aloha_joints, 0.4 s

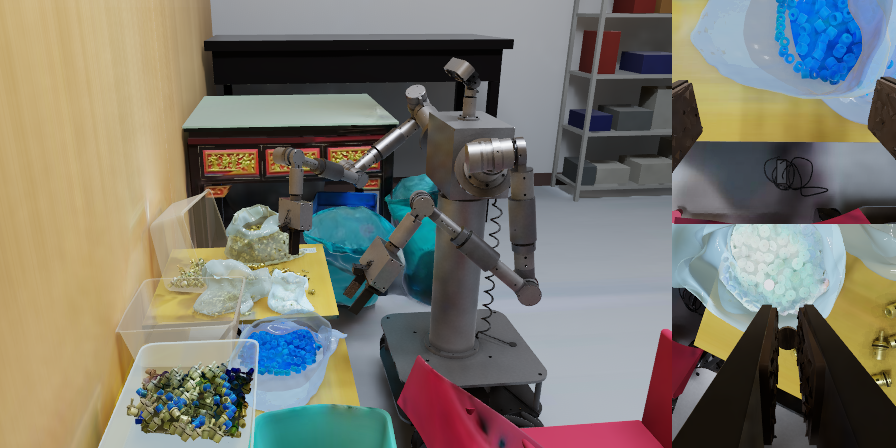R joints 160 -109 -91 -56 23 103 15, 505 24 174, 7 19 -98, 43 -89 -14, 7. L joints 93 112 -87 -137 8 95 -13, 372 454 210, 58 3 -81, 3 -100 -1, 78. Camera 552 1775 902, -10 -93 -34, -99 10 0
[1.624, 1.950, -1.521, -2.390, 0.133, 1.651, -0.221, 1.00, 2.785, -1.906, -1.584, -0.979, 0.394, 1.803, 0.265, 0.09]

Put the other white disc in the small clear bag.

[1.624, 1.950, -1.521, -2.390, 0.133, 1.651, -0.221, 1.00, 2.794, -1.925, -1.586, -0.932, 0.378, 1.763, 0.266, 0.00]
